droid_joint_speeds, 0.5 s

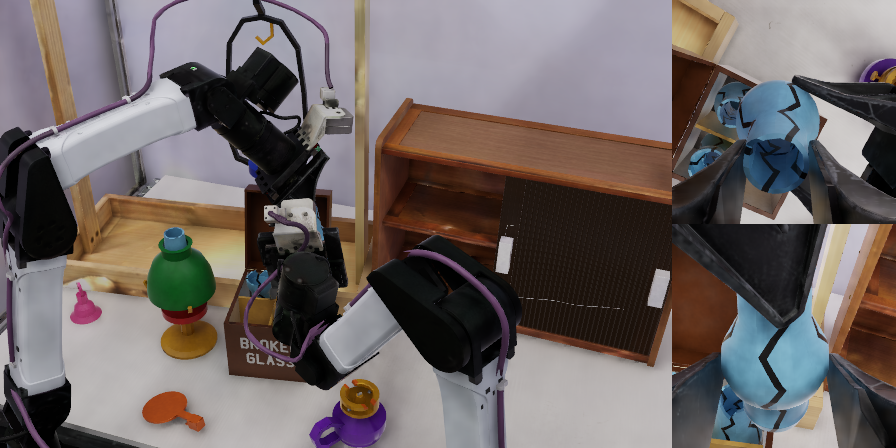R joints 61 101 45 69 46 -17, 327 22 224, 96 25 14, 23 -96 13, 59. L joints -34 102 110 -59 16 12, 338 33 275, 34 -56 -75, -80 -60 9, 33. Camera -545 -301 884, 79 26 -55, 31 -95 0

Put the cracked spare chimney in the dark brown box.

[0.00, 0.00, 0.00, 0.02, -0.01, 0.01, 0.05, 0.00, 0.00, 0.00, 0.00, 0.00, 0.00, 0.88]
